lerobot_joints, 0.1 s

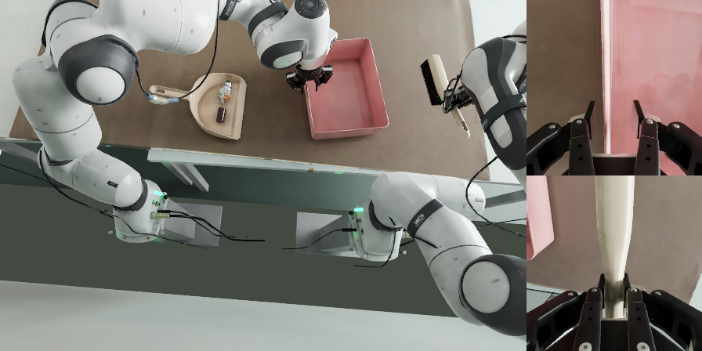R joints -3 -53 -16 -156 -14 104 -19, 266 -520 190, 0 0 -100, 19 -98 0, 21. L joints -24 22 -39 -108 16 133 -77, 363 -138 77, 3 -14 -99, 18 -97 15, 43. Camera -163 -24 926, 25 1 -97, 8 -100 1
{"right_j1.pos": -3.4, "right_j2.pos": -53.4, "right_j3.pos": -16.2, "right_j4.pos": -156.4, "right_j5.pos": -13.9, "right_j6.pos": 104.4, "right_j7.pos": -19.3, "right_grip.pos": 24, "left_j1.pos": -24.1, "left_j2.pos": 21.6, "left_j3.pos": -39.2, "left_j4.pos": -107.5, "left_j5.pos": 16.0, "left_j6.pos": 132.8, "left_j7.pos": -77.3, "left_grip.pos": 49}

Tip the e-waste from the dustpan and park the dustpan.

{"right_j1.pos": -3.4, "right_j2.pos": -53.4, "right_j3.pos": -16.2, "right_j4.pos": -156.4, "right_j5.pos": -13.9, "right_j6.pos": 104.4, "right_j7.pos": -19.3, "right_grip.pos": 0, "left_j1.pos": -18.3, "left_j2.pos": 11.6, "left_j3.pos": -43.1, "left_j4.pos": -112.0, "left_j5.pos": 7.8, "left_j6.pos": 131.1, "left_j7.pos": -67.9, "left_grip.pos": 50}
